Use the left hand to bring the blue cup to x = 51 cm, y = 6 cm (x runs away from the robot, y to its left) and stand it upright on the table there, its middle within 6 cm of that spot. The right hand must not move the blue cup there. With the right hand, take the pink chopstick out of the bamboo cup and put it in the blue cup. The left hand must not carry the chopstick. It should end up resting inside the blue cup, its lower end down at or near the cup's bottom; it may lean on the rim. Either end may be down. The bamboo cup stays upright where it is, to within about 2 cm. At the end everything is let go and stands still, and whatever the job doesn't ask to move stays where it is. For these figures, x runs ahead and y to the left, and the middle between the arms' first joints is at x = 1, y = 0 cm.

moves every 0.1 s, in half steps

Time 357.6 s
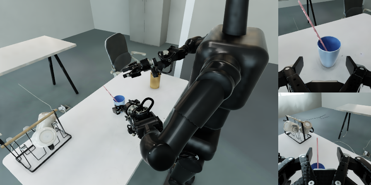C538 R468616444407533485484500599061e582586484 L466649416457543580412500452087e506598307

hold
hold
hold
hold
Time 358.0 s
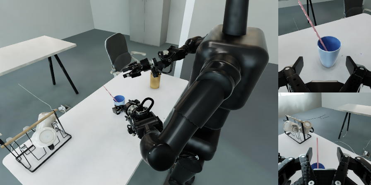C538 R468616444407533485484500599061e582586484 L466649415457543580412500452087e506598307

done
